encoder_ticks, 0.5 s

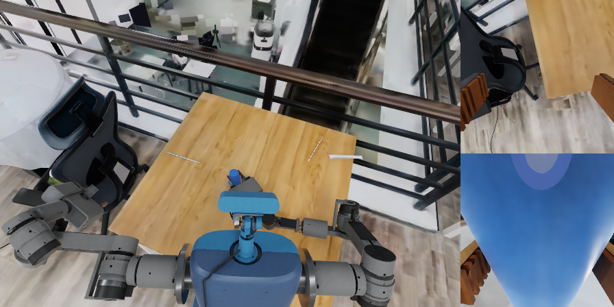R joints -14 86 -79 -48 46 -79, 487 42 61, 83 55 -5, -55 83 0, 53. L joints -118 9 -113 -126 134 -8, 202 493 392, 57 2 -82, -51 -78 -37, 68. Camera -121 35 1138, 57 2 -82, 4 -100 0
1887,3028,1149,1505,2566,1150,53,705,2156,759,614,3577,1956,68

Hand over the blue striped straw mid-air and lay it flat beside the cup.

1886,3029,1153,1503,2565,1151,68,705,2156,759,614,3577,1956,62
